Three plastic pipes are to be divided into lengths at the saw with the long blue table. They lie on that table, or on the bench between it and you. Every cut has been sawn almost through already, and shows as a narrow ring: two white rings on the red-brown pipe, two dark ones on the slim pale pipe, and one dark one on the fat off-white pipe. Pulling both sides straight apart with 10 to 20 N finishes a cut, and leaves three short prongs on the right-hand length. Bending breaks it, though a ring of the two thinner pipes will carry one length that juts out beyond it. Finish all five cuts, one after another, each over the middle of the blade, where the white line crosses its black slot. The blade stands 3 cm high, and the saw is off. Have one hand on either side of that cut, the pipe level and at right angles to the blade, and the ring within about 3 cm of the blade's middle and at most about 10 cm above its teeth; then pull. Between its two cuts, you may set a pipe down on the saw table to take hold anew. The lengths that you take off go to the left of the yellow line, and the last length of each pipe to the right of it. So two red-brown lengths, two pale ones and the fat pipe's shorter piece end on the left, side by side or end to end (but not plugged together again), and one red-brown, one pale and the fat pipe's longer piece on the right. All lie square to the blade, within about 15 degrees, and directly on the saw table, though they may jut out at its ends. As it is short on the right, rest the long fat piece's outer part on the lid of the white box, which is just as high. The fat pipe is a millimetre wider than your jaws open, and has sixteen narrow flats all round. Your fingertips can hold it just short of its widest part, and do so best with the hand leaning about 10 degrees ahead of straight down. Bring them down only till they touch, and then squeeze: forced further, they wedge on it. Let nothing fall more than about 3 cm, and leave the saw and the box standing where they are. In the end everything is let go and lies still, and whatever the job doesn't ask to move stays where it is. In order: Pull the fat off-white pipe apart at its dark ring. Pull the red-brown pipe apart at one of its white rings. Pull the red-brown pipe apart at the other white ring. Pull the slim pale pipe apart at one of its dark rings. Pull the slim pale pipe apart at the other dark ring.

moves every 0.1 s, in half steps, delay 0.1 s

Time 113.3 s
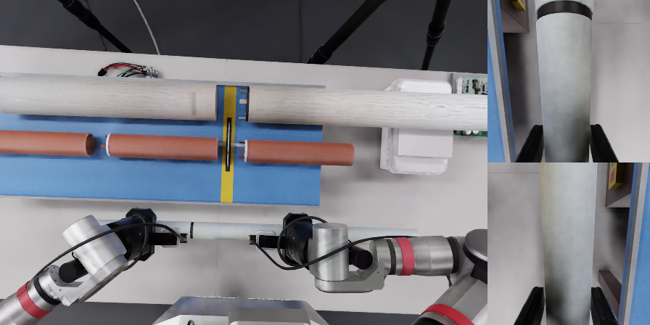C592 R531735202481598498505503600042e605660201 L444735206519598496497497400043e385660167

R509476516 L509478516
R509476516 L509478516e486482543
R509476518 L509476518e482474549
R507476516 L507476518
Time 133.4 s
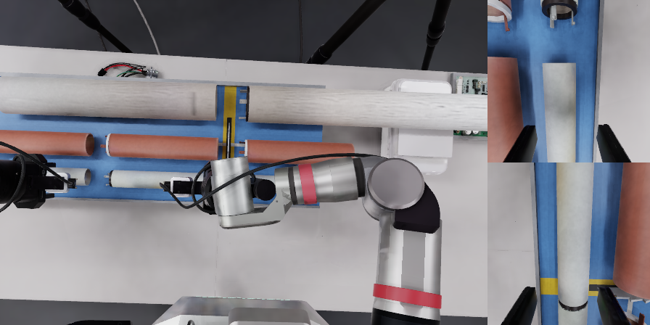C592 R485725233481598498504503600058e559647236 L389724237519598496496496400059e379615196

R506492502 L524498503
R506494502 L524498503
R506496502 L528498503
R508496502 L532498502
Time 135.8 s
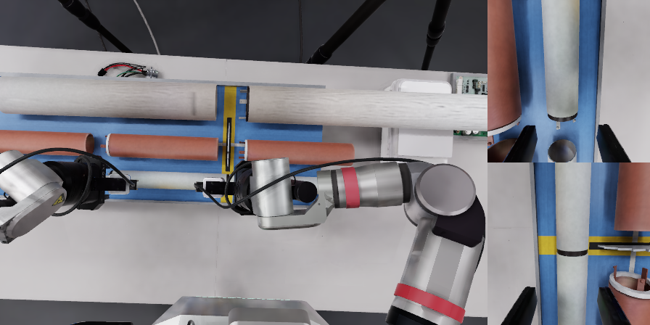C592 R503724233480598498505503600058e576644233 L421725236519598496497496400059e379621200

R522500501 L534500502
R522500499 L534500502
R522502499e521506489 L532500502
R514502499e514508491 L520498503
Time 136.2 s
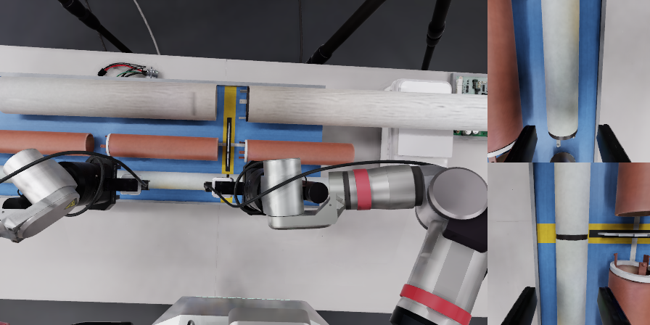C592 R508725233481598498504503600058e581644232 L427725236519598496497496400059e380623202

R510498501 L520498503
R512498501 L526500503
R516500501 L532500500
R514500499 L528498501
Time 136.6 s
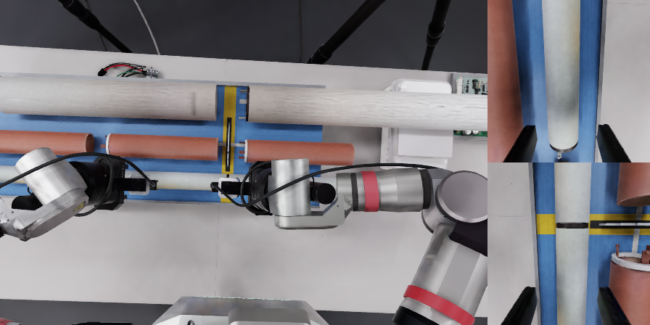C592 R511725233481598498505503600058e584644230 L431725236519598496497496400059e381625204

R514500499 L524498503
R512500499 L522498503
R512500499 L522498503
R510500499 L520500503e502520502
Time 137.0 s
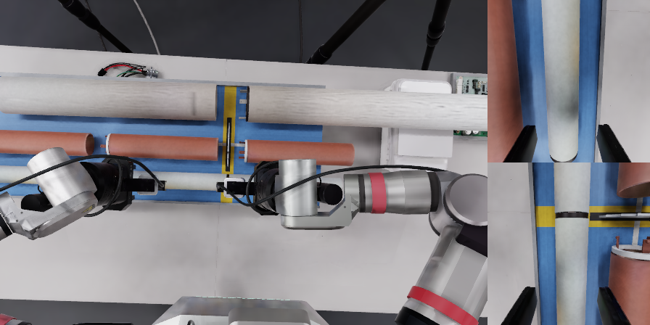C592 R513725233480598498505503600058e586643229 L435725236519598496496496400059e381628205

R508500500 L518500503e502518502
R508500500 L516500499
R508500500 L514500499
R506502500 L512500501
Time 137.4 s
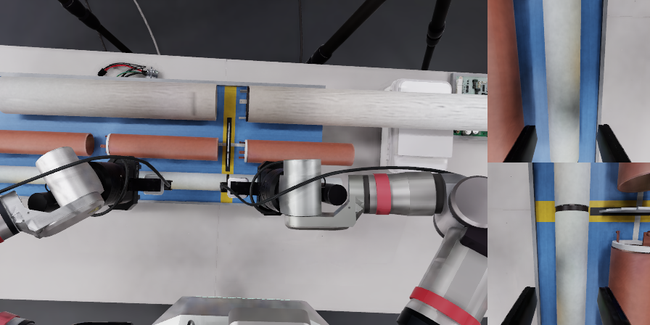C592 R515725233481598498505503600058e588643228 L438725236519598496496497400059e382630206

R506502500 L512498499
R506500500 L512498499
R506500500 L510500501
L508500502
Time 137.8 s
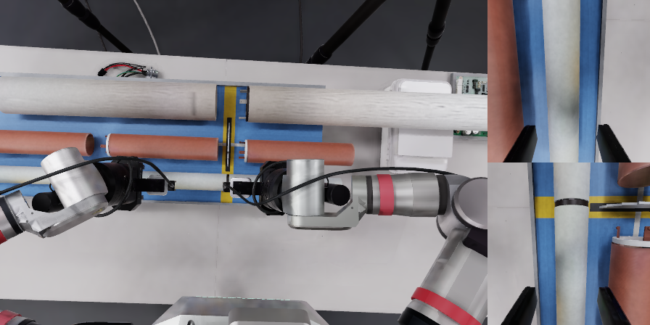C592 R516725233480598498505503600058e589642228 L440725236519598496496497400059e382631207

R504500500 L508500502
L508500502
R504500500 L510500501
R504500500 L508498500
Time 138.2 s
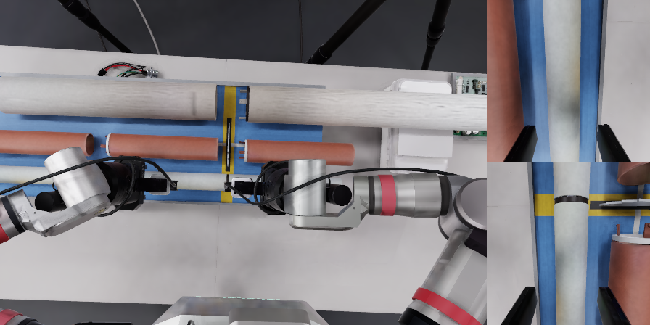C592 R517725233480598498505503600058e589642227 L441725236519598496496497400059e383632207

R504500500 L508498500
R504500498 L508500502
R504500498 L510500501
R504500500 L508500502
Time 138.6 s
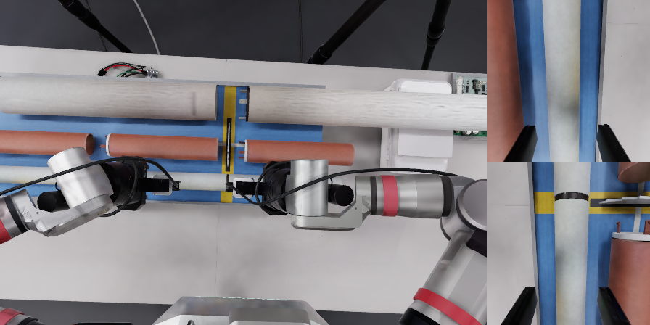C592 R518725233481598498505503600058e590642227 L442725236519598496496497400059e383633208

R504500500 L508500502
R504500500 L508500502
L506498500
hold
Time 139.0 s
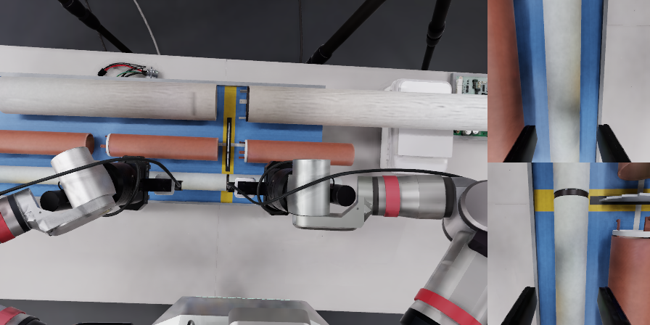C592 R519725233481598498505503600058e590642227 L443725236519598496496497400059e383633208

hold
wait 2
R498510500 L502510504
R494518500 L502518506
R494520502 L502520504
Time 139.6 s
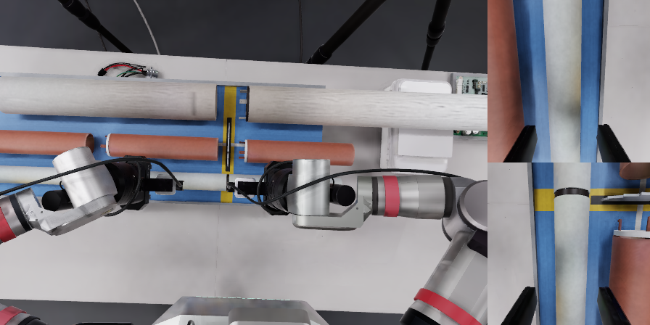C592 R518727233481598498504503600058e590643227 L444727236519598496496497400059e384635209

R496514502 L502516502
R496514502 L502514500
R494514500 L502514500
R496514500 L502514498498502500500
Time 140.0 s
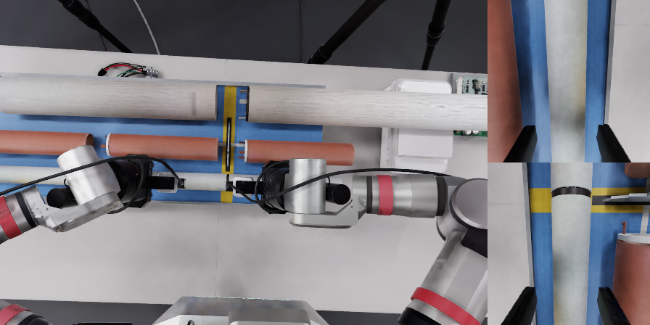C592 R517729233481598498504503600058e589645227 L444729237519598496496497400059e384637209

R496512502 L502512498
R498512502500502500500 L500510500
R496510500 L500510500
R498510500 L502510500
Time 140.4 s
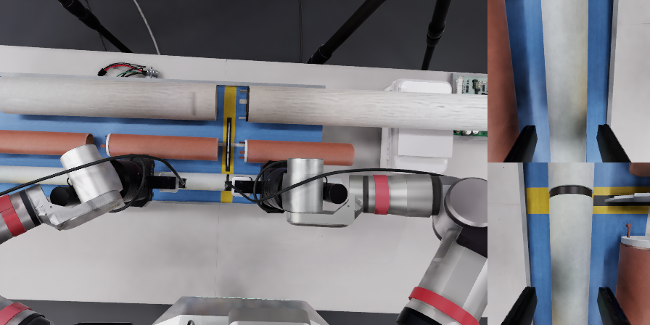C592 R517732233480598498505503600058e588646227 L444731237519598496495496400059e385639210

R496510502 L502508500
R498508502 L500506500
R498504502 L500506498
R498504502 L502506498
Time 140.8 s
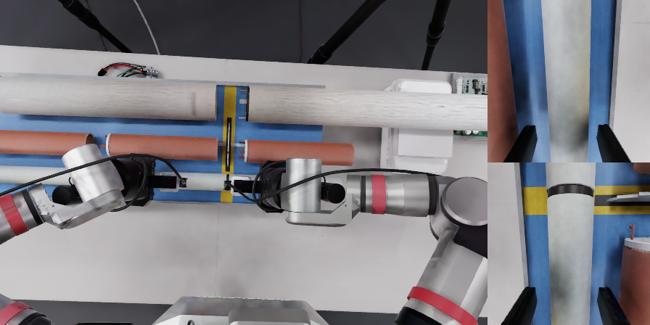C592 R516733233480598498505503600058e587647227 L445732237519598495495496400059e385639210

R498506500 L502506498
R498506500 L500508500
R498506500 L500508498
R498506502 L502508498
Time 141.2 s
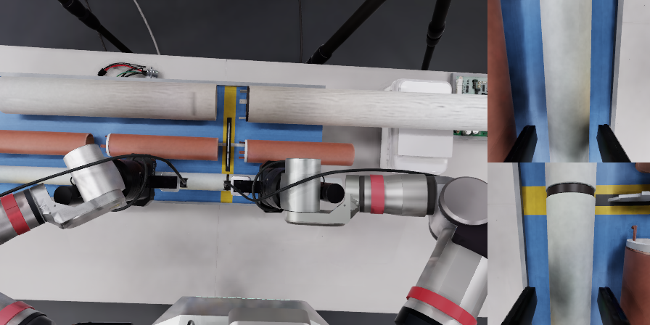C592 R516734233480598498505503600058e587648227 L445734237519598496495496400059e386640210

R500506502 L502508498
R498506502 L500508500
R498506500 L500506498
R498506500 L502506498
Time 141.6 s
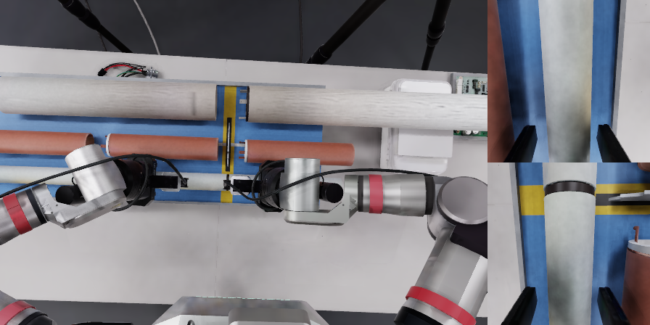C592 R516735233480598498505503600058e587649227 L445735237519598496495496400059e386641210

R498506500 L502508498
R498504500 L502508498
R500502502500500500460 L500506498500500500460
R500502502500500500460 L500502500500500500460
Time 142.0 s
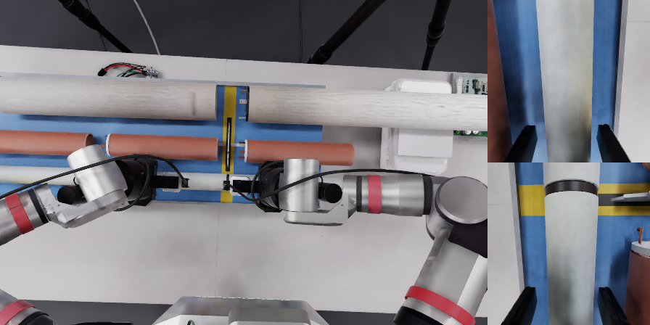C592 R516736233480598498505503600045e586649227 L445736237519598496495497400046e386642210

R500502502500500500460 L500502500500500500460
R500500500500500500460 L500502500500500500460
R500500500500500500460 L500502500500500500460
R500500500500500500460 L500500500500500500460
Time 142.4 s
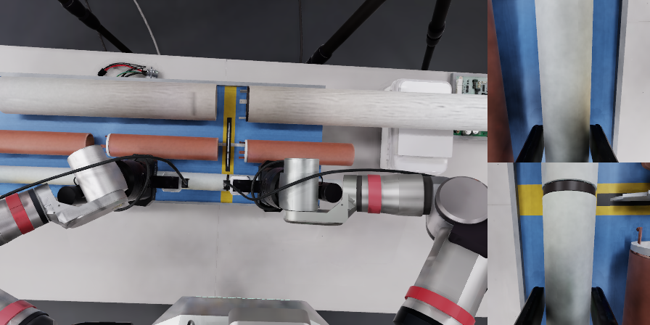C592 R516736233480598498505503600042e587649227 L445736237519598496495496400042e386641210

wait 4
R500488500 L500490500
R500476500 L500478500
R498468502 L500468502
R498472504 L498470504
R498472504 L498472504
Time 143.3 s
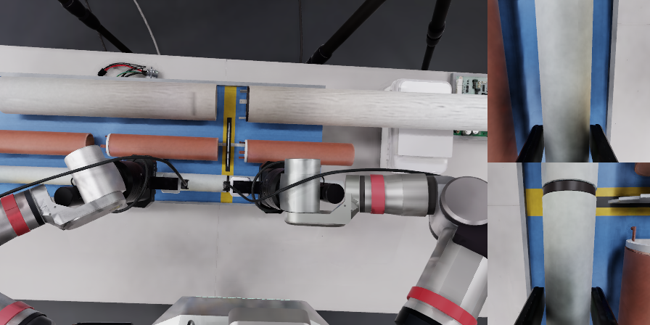C592 R516732232480598497505504600042e587646227 L445731236519598495495496400042e385639210

R498470504 L500470504
R498468504 L500468504
R500472504 L500472504
R500472508 L500472506
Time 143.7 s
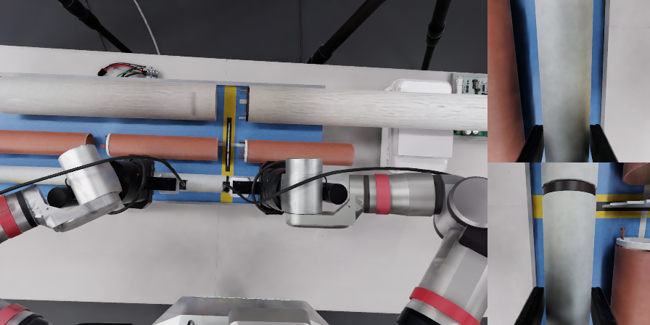C592 R516726233481598497505504600042e588643228 L445726236519598495495496400042e384635210

R499470510 L501470510
R499474512 L501474510
R501476514 L501478514
R501476518 L501476518
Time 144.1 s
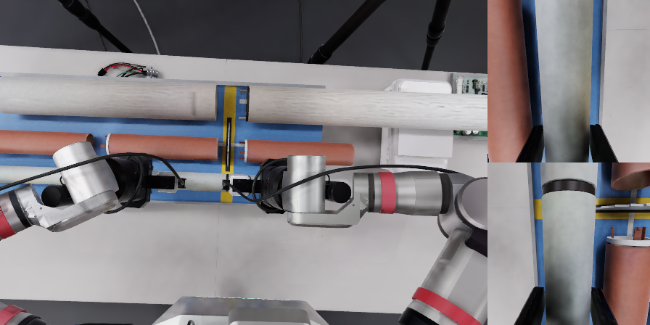C592 R516721234481598497505504600042e588640228 L446721238519598495495496400042e384633210

R499482518 L501482518
R499486522 L501486522
R501486526 L501486526
R501486524e500502500 L501488524
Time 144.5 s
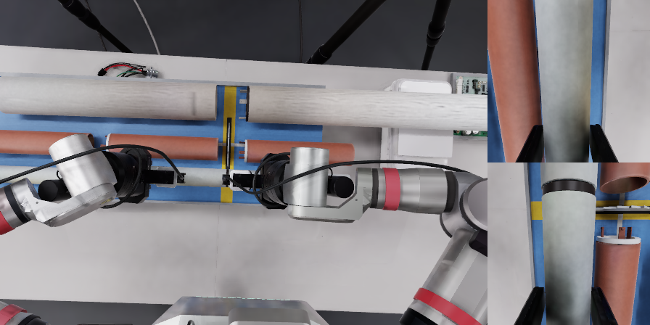C592 R516719238480598497505504600042e589639229 L446718242519598495495496400042e385632211

R501490526e498506500 L503492524
R501496528 L501496526
R502496530 L502496530
R501496520 L501496518
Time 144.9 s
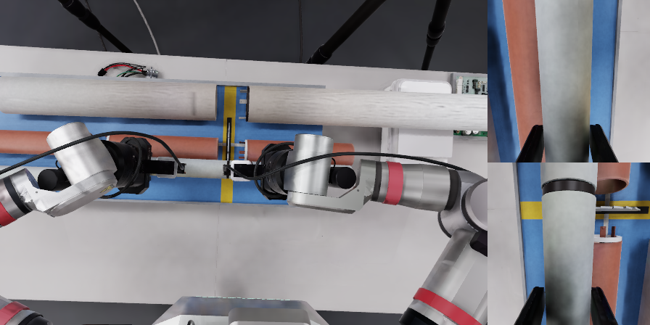C592 R517718243480598497505504600042e588639229 L446717247519598495495496400042e386633213

R499496520 L501498518
R499498522 L501498522500498500490
R501498524 L501498524
R501496522 L501498522
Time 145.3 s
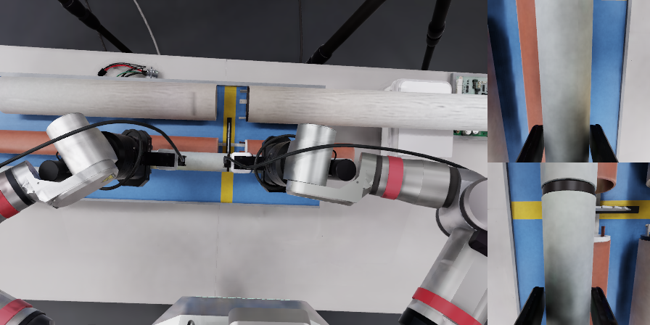C592 R517718247481598497505504600042e588639229 L446717250519598495495496400042e387634215

R499496520 L501498520
R499496518 L501498518
R499498516 L501498516
R499496516 L501498516
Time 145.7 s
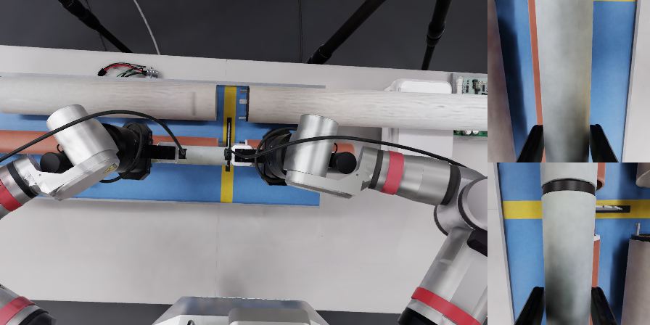C592 R517718250481598497505504600042e587639230 L447718253519598495496496400042e389635216

R499496514 L501498516
R499496512 L501498512
R499496510 L499498510
R499496510 L499498510
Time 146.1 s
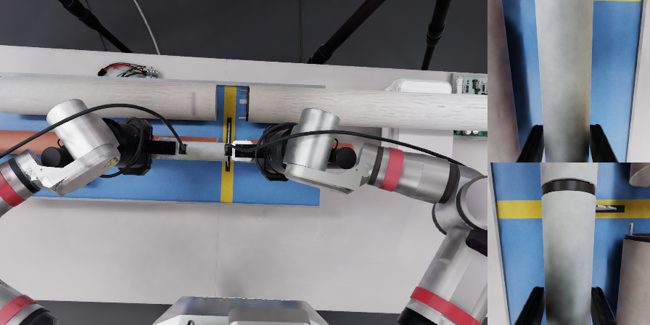C592 R517718252481598497505504600042e586639230 L447718255519598495496496400042e390636217

R499496512 L501498510
R499496510 L501498510
R499496510 L501496510
R498496508 L500496508
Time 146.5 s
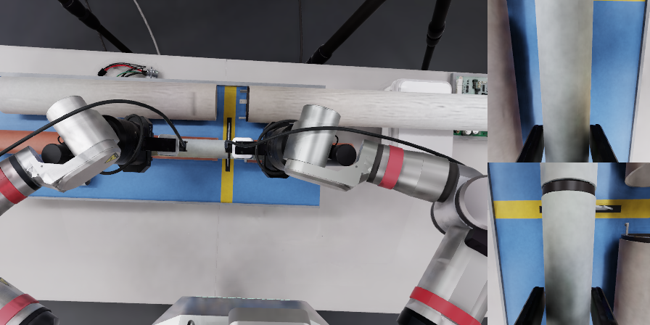C592 R517718254481598497505504600042e586639230 L447718257519598495496496400042e390636218

R498496508 L500498508
R498496508 L500498508
R499496510 L500498508
R498496508 L500498508
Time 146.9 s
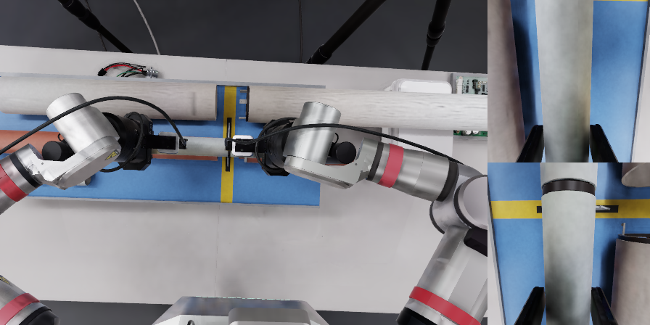C592 R517718255481598497505504600042e585639230 L447718258519598495496496400042e391637219

R498496508 L500498508
R498496508 L500496508
R499496510 L500496508
R499496510 L501498510
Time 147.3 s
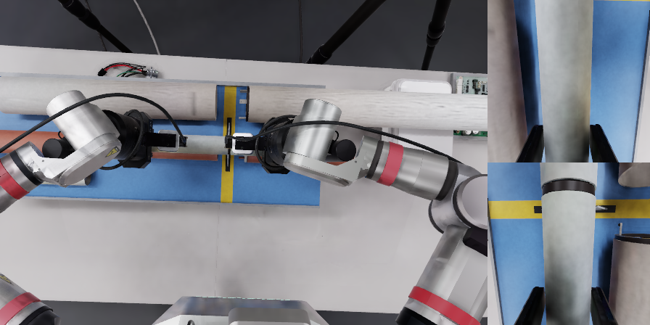C592 R517718256480598497505504600042e585639231 L447718259519598495496496400042e391637219

R500496506 L500498508
R500494504 L500496504
R498494504 L500496502
R498496504
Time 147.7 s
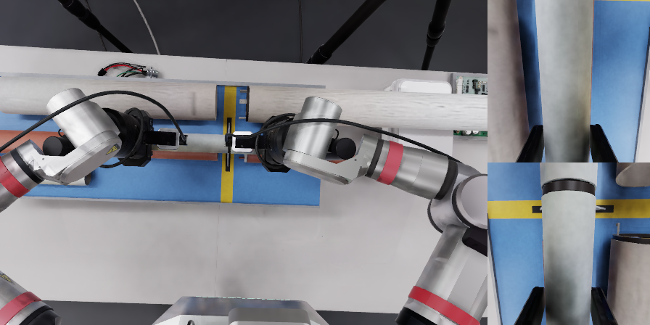C592 R518718257481598497505504600042e585639231 L447718260519598495496496400042e391637219

R498496502
R498496502
R498496502
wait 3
R506500500 L494500500
R510500499 L488500501
R514502499 L486502501
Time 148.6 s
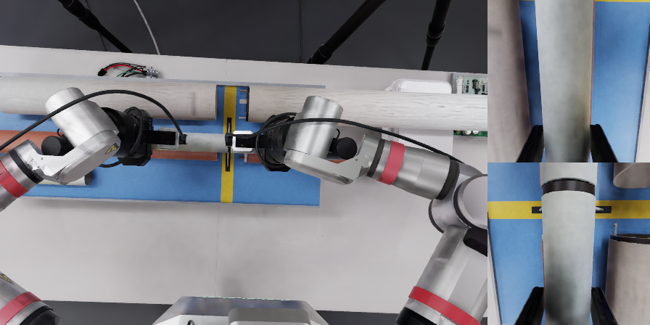C592 R518717257480598498505503600042e585639231 L447717260520598496495497400042e391637219

R518504497 L482504499
R520506499 L480504499
R524506499 L476504501
R526508499 L474506501
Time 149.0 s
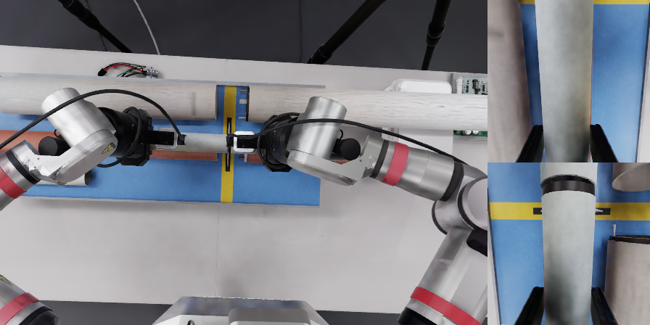C592 R518717257478598498504503600042e586638230 L447717260521598496494497400042e391636219

R526508499498500494490 L472506501
R526508499498500494490 L472506499
R526508501498502494490 L472506501
R526508501500502494490 L472504501
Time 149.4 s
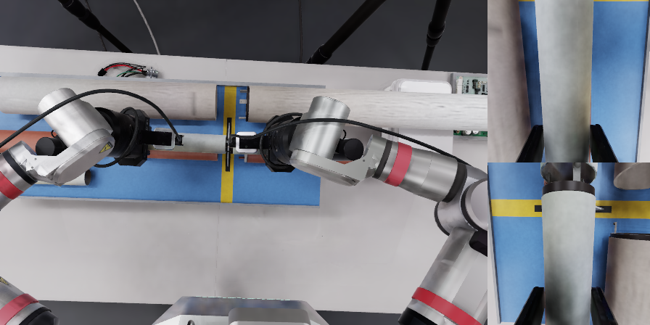C592 R521717257480598498504503600042e587638230 L443717261519598496496497400042e390636218

R512506497 L492502498
R512506495 L494502498
R512506495 L494502500
R510506496 L492502500
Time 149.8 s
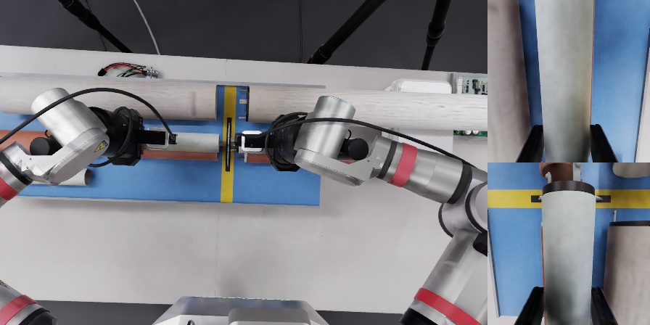C592 R523717257480598498504503600042e589638229 L441717260519598496495496400042e389635217

R510506497 L494502500
R512506497 L494502500
R512506495 L494500500
R510506496 L492500500
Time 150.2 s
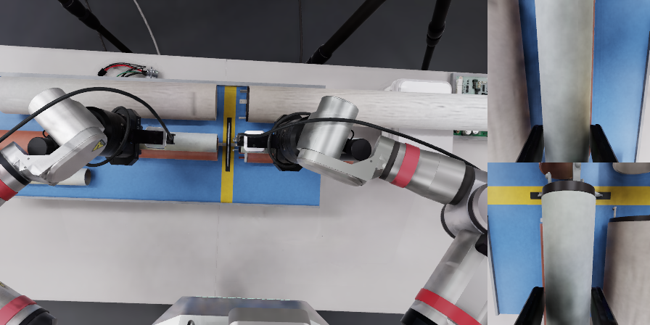C592 R524717257481598498504502600042e590637228 L440717260519598496495496400042e389635217

R508506496 L494502500
R506506496
R506506496
R506506496
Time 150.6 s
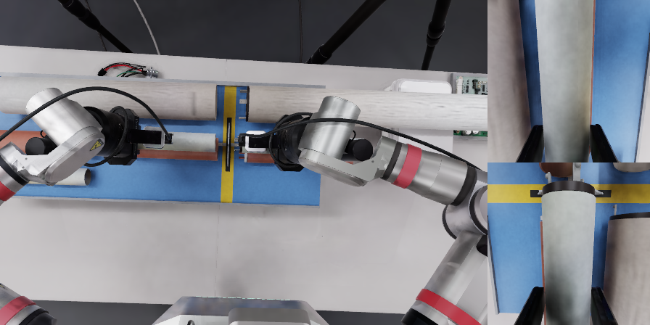C592 R524717257480598498504502600042e590637228 L440717261519598496495496400042e389635217

R506504496
R502502498
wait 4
R501502488 L499500488
R503502476 L501500476
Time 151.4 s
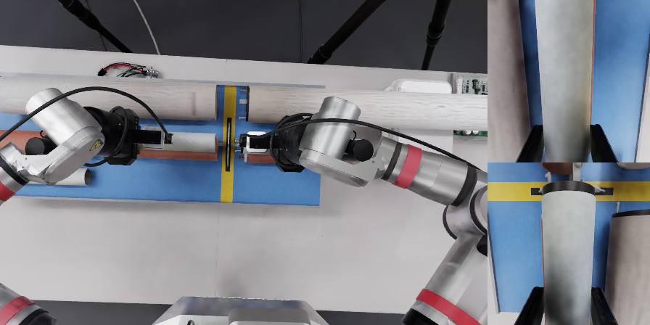C592 R525718256481598498504503600042e591637228 L439718260519598496496496400042e388634216

R503500472 L500500468
R501498478 L501500474
R501500478 L499500474
R503500474 L501500472
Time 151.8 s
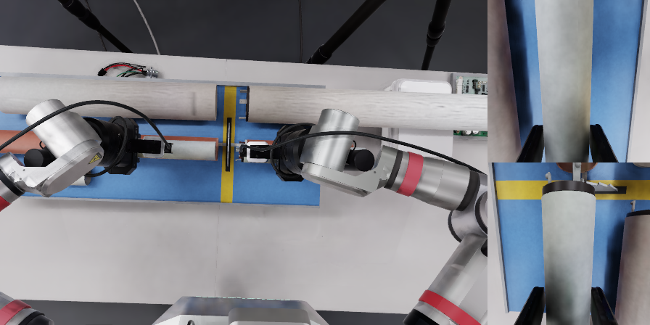C592 R525718250481598498504503600042e593637226 L440717255519598496496497400042e386633213

R502500470 L500502468
R503500472 L500502468
R503500472 L500502468
R503500472 L500502470
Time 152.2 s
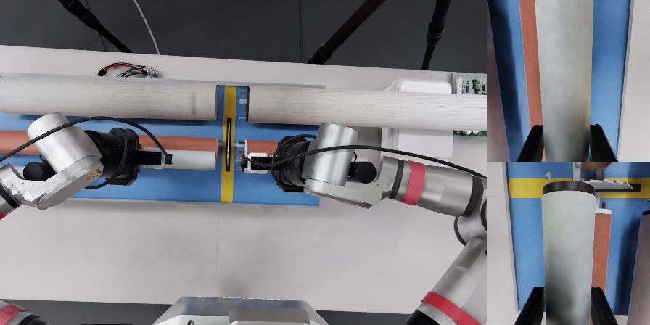C592 R526718244481598498504503600042e595637225 L440717249519598496496497400042e384631211

R501500482 L499502480
R501500484 L499502480
R501502478 L501502474
R501504472 L500504468
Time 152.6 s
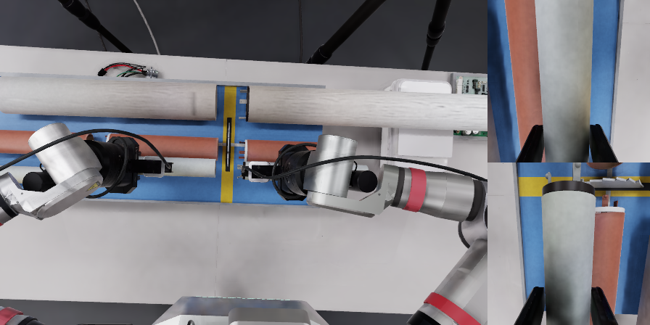C592 R526718240481598498504503600042e596637224 L440718244519598496496497400042e383629209

R501506472 L500508470
R503510474 L501512472
R503510480e507516490 L501512478
R501516484e505520490 L499516480
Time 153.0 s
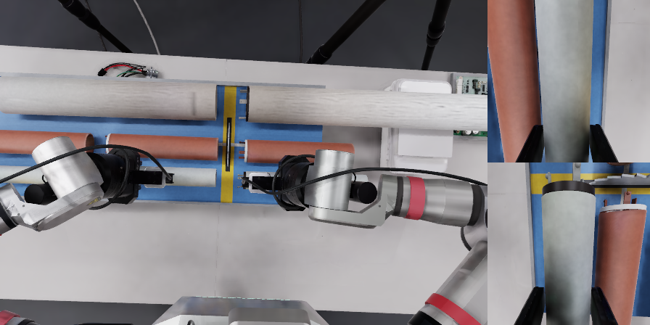C592 R527720235481598497504503600042e597639223 L440719239519598496496497400042e382629207

R497520486 L499522480
R497516486 L501518484
R499516490 L503518488
R498520494 L504522492
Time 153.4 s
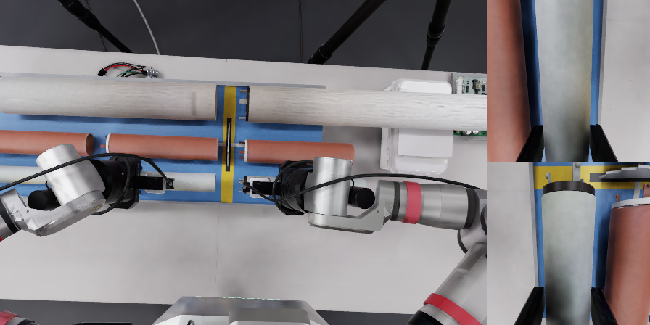C592 R526724232481598498504503600042e598642221 L439723237519598496496497400042e382630206

R500522496 L502524492
R500516498 L502516494
R500514500 L502516496
R498514500 L502518498
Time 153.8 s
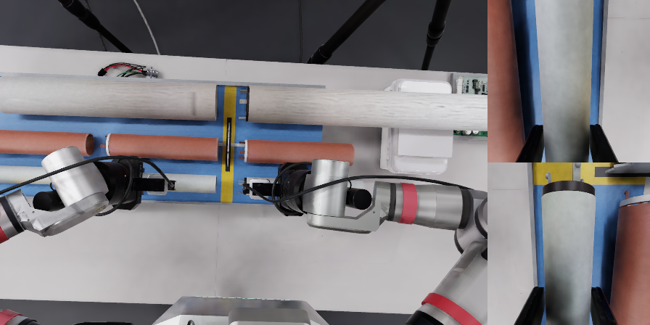C592 R526727232481598498504503600042e597644221 L439727236519598496496497400042e382632207

R500514500 L502518498
R500514500 L502516498
R500514500 L502514498
R498512500 L502512496
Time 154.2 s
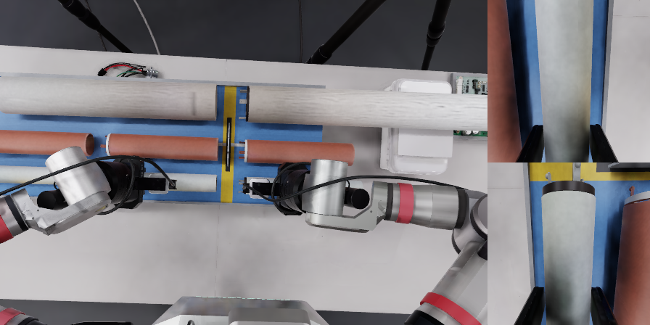C592 R527730232481598498504503600042e597645221 L439730236519598496496497400042e383634207

R498510500 L502512496
R498508500 L502510498
R500508500 L502510498
R500506502 L502508498
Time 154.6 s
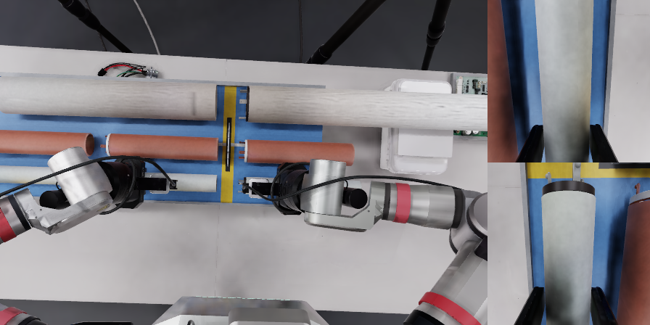C592 R526732232481598498504503600042e596647221 L439732236519598496496497400042e383636207

R500506500 L502506498
R498506500 L502506498
R498506500 L502508498
R498506502 L502508498
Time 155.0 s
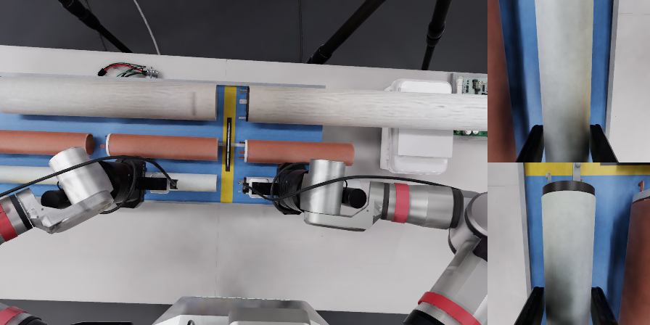C592 R526733232481598498504503600042e596647221 L439733236519598496496497400042e383636207

R500506500 L502508498
R500506500 L502508498
R500506500 L502508496
R498506502 L502506498
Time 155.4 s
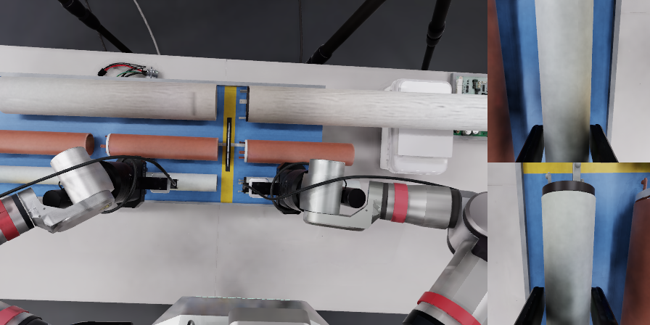C592 R527734232481598498504503600042e596648221 L439734236519598496496497400042e383637207

R498506500 L502508498
R500504500 L502508498
R500506500 L502508496
R500504502 L502506498
